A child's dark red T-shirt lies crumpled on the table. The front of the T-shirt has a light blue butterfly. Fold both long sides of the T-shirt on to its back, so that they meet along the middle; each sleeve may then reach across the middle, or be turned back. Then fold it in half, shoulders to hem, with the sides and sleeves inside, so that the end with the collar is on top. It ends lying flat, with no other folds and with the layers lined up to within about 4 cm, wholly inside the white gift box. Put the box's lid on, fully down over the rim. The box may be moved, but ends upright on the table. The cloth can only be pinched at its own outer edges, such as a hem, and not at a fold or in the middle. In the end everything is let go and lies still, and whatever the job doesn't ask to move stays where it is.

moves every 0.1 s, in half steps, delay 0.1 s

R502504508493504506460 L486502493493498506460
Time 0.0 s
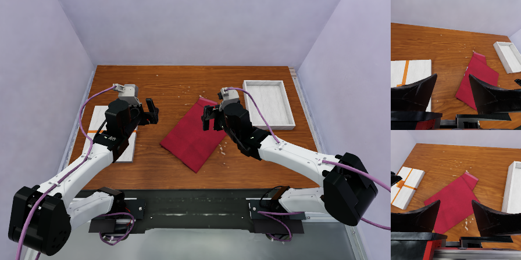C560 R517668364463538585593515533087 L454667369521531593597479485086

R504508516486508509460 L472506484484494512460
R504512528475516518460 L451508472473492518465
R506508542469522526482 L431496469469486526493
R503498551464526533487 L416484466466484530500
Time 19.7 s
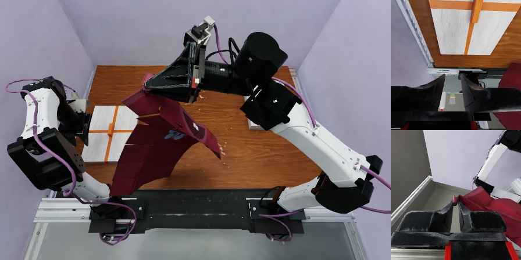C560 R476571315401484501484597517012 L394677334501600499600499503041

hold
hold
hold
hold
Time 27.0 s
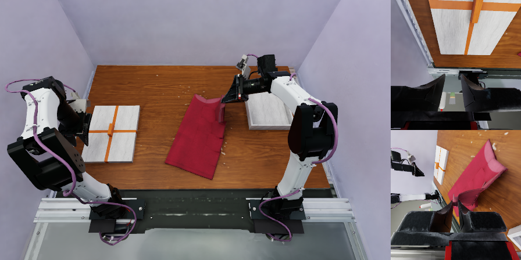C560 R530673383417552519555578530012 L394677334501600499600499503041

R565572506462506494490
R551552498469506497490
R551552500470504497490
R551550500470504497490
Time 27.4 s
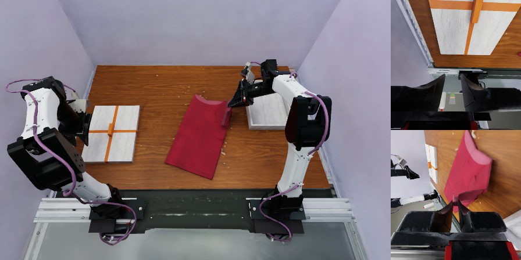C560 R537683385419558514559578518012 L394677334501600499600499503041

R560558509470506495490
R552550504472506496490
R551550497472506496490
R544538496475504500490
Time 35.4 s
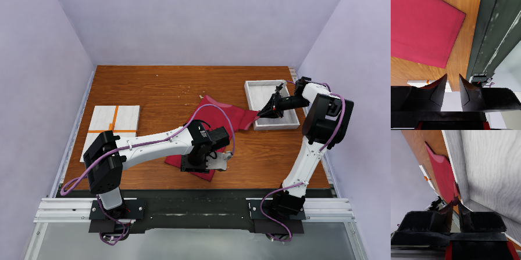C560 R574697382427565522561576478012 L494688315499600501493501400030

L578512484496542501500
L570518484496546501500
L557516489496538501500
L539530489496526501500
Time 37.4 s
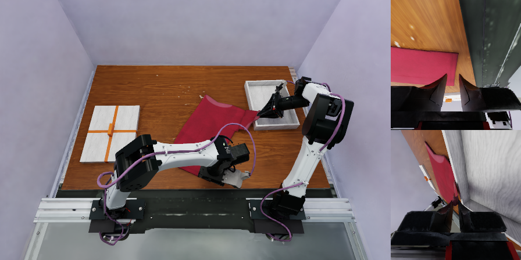C560 R574697382427565522561576479012 L510702313500600502467501406030

L501514494494504501500
L499510494
L499504496
hold
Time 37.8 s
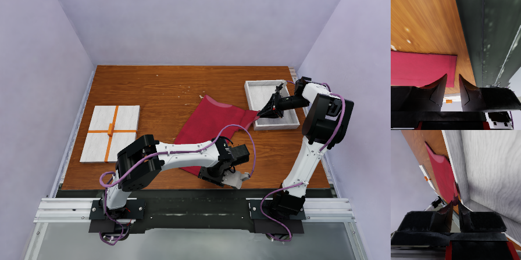C560 R574697382427565522561576479012 L510704312499600499465499406030

hold
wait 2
L502502500
L503508497
L505516495
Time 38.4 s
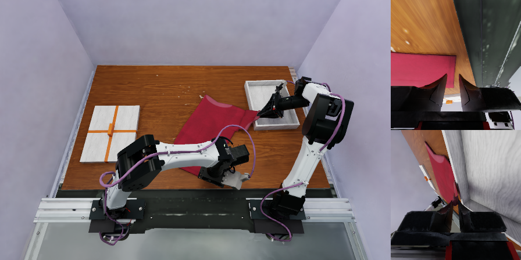C560 R574697382427565522561576479012 L510704312499600499465499406030

L506524492
L506520492
L505520495
L505518497
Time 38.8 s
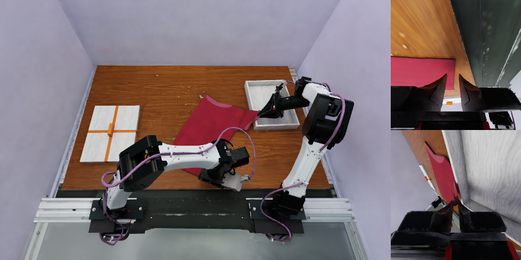C560 R574697382427565522561576479012 L510706311499600499464499407030

L503514497
L501516498
L501518498
L501520498
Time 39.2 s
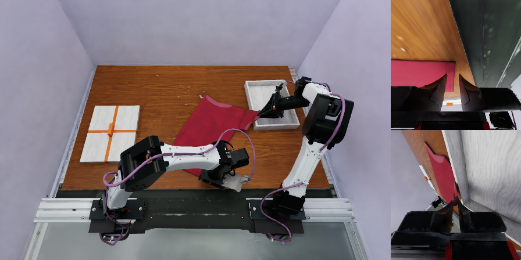C560 R574697382427565522561576479012 L511708311499600499464499407030

L502522500
L502516500
L502510500
L502508500
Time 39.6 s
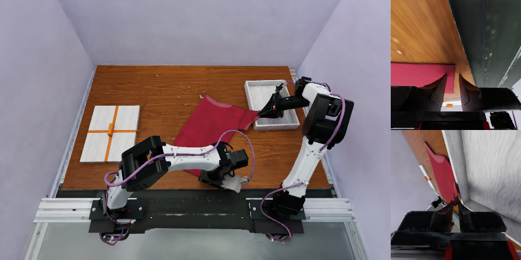C560 R574697382427565522561576479012 L511710311499600499464499407030

L501508498
L502508500
L502508500
L502508500
L502506500
L502504500502498501470
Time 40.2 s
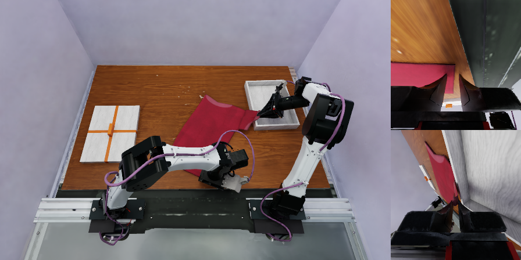C560 R574697382427565522561576479012 L511710311499600499464499407030

L502500500502498501470
L499500494499498502480
L498500500500500502490
L498500500500500502490
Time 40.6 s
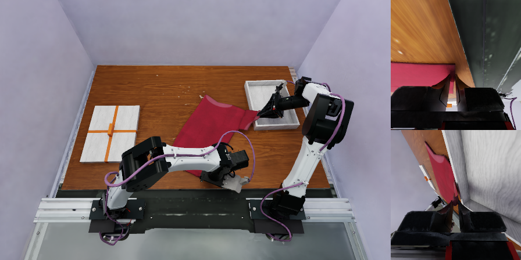C560 R574697382427565522561576479012 L511710311500600500465500406011

L498500500500498502490
R498500500500500500530 L496474509501502496490
R498500500500500500530 L493448516504504491490
R511476495500500500527 L488406527506508482490
R523450493 L486364536511512475490
R533438482501496494500 L488342544511514469490
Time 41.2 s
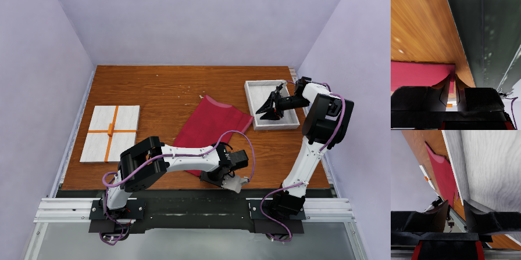C560 R574696382427565522561576478040 L511708311502600501463501407011

R534434470501494487500 L484342545512512471490
R531442456498490482500 L481360541511514477490
R517464459496490484500 L486400528509512486490
R518482455493488479500 L485398526509512484490
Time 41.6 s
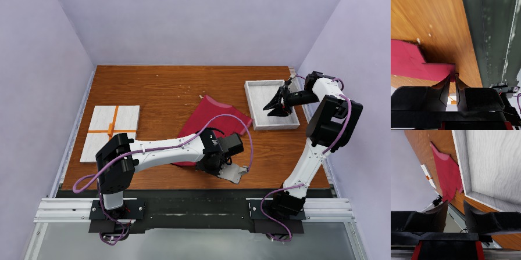C560 R580685380430568523564574479040 L510689317515599505459511409011

R519496448491488471500 L484390528508510482490
R523500441490486465500 L483370535509510477490
R517502451493488471500 L489382531509508477490
R518506445491486469500 L484382530511508477490
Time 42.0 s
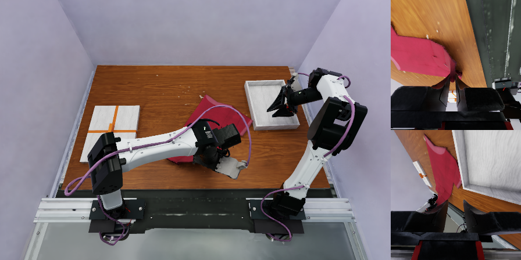C560 R582682376436574520572567481040 L509681320520598506457515411011

R517514439487486468500 L480388527512510479490
R519518432484484465500 L475378534513508476490
R514516443487486472500 L481392531512506479490
R516512443489486470500 L477386534517504478490
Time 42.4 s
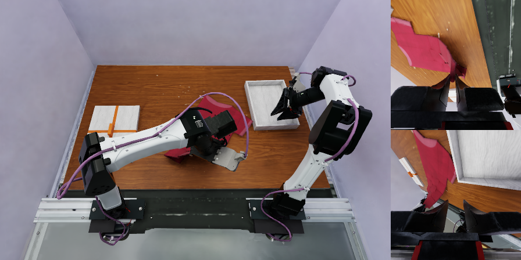C560 R585680369447583517582555483040 L508669325528595510456522413011

R517512441488484468500 L475388534519504477490
R519514432485482462500 L471380544523502476490
R512512446487484470500 L474392537520500479490
R512512444487484468500 L473386541523500476490
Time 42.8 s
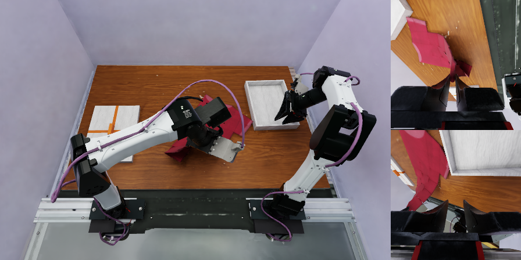C560 R588679363458590513589543485040 L506659330535592515458530415011

R515514441485484469500 L470386540524500478490
R517514432483482463500 L464378549527498475490
R514512445485484471500 L468390540524498478490
R516510447487484468500 L466386539526498478490
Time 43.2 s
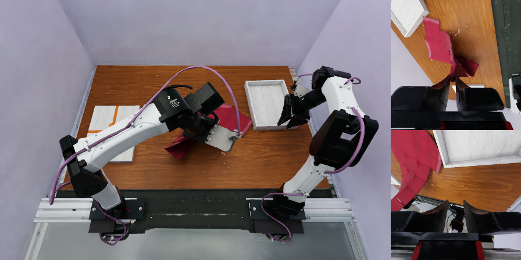C560 R590678356470595509594531488040 L505650336542588522461539416012

R520512444484484467500 L466384539528498477490
R522514433483482463500 L464374547529498475490
R518512446485484471500 L466390539526498478490
R520508446485484469500 L465384537528498477490
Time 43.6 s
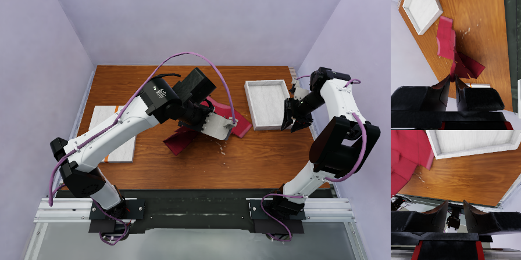C560 R592677350482598506598519492040 L503641342547583529466548419012

R524508445484484467500 L464382533528498477490
R524512435481482461500 L464368541531498474490
R518510446485484469500 L466388532526498478490
R516510463486488476500 L466390532526500478490
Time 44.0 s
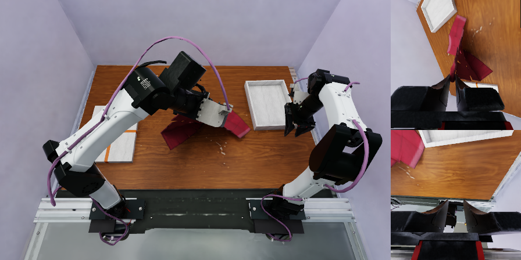C560 R594676344494600503600506497040 L500629348553576538472558424012

R513512478488490484500 L468394530526500478490
R510518483487492489500 L466378539529500475490
R507518484488492493500 L472396531526500478490
R505518485488492493500 L473400535526500480490
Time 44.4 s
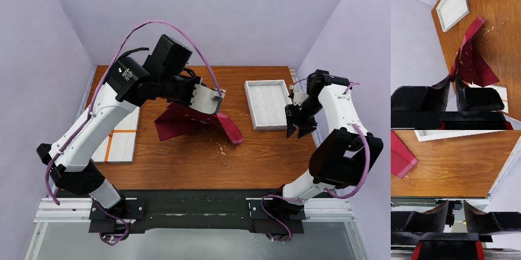C560 R596676343498600503600503498040 L498620353558569543476565428012

R503518487488494494500 L476408538524500480490
R502514491491496496500 L473394551528498477490
R503510495494498499500 L474406539524498480490
R501508498 L471410542531498483490
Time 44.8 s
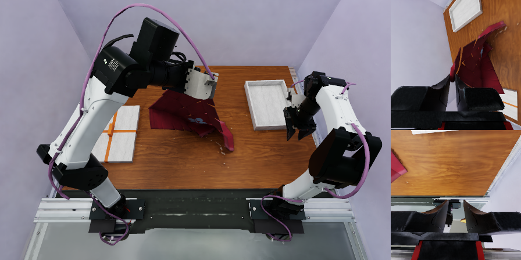C560 R596677342501600499600499501040 L495610361562560550484573433012

R500506498 L470414546536498486490
L467408555542496486490
L463398570550494484490
L464392576554494484490
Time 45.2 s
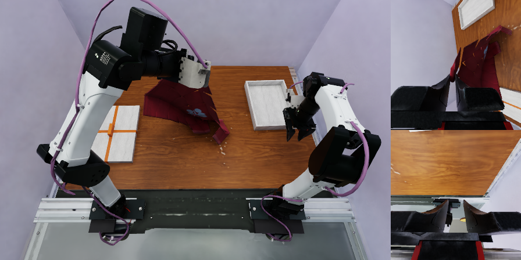C560 R596678342500600498600500501040 L492606366562555555486578438012

L464396574554494485490
L462392575556494485490
L462388575558494485490
L462384568558494485490
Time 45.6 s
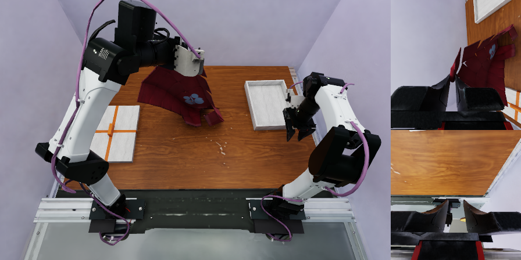C560 R596678341500600497600500501040 L488601378562545565490586450012

L458376569560494484490
L460376567560494484490
L461382564558494487490
L470402548549496489490
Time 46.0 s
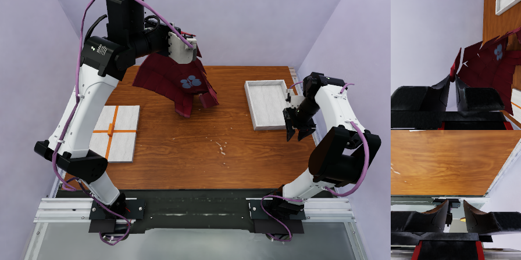C560 R596678341500600497600500501040 L483593389561529574495594466012

L474410539543496490490
L474412531541496491490
L471410527539496491490
L470414523537496491490
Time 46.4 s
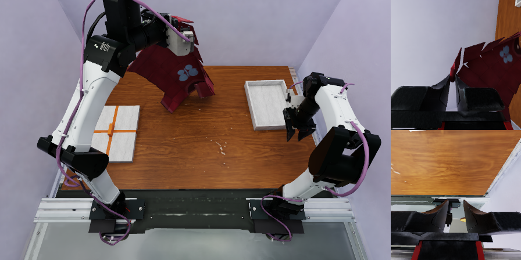C560 R596678341500600497600500501040 L481589397560519578498598478012

L472420519535496492490
L474418512533496492490
L473418508533496492490
L473422508531496493490
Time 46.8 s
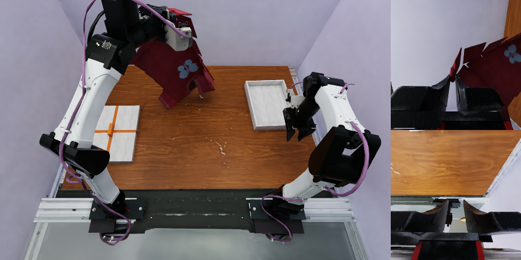C560 R596678341500600497600500501040 L480587400560514579499598483012

L471422509531494493490
L472424504529494493490
L473426500527496494490
L474428496526496496490
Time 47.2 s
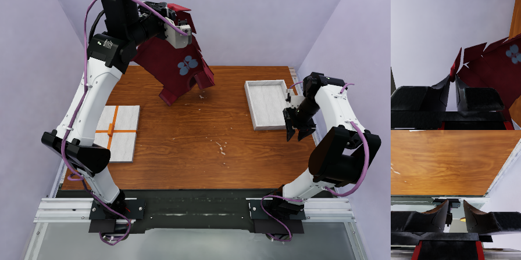C560 R596678341500600497600500501040 L480586403560511579500599486012

L473428492525496494490
L475428489525496494490
L475428489525496494490
L476430487523496495490
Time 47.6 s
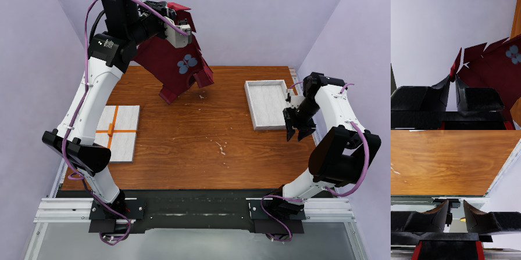C560 R596678341500600497600500501040 L480585404560509580500599488012

L476436487521496495490
L482446486518496496490
L488454482514498497490
L490462482510498498490
